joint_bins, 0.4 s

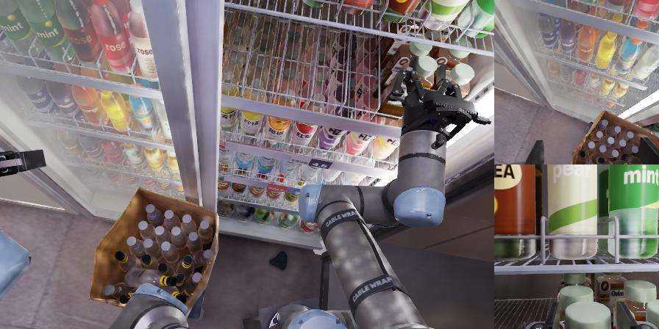R joints -101 -82 -137 42 76 -1, 456 -504 174, 91 -42 4, -42 -91 0, 54. L joints -44 -54 -110 -85 69 41, 379 278 139, 49 -1 -87, 1 -100 1, 88. Camera 85 -12 695, 38 -16 -91, -19 -98 9

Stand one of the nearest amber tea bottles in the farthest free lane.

128 128 128 128 128 128 12 128 128 128 128 128 128 255
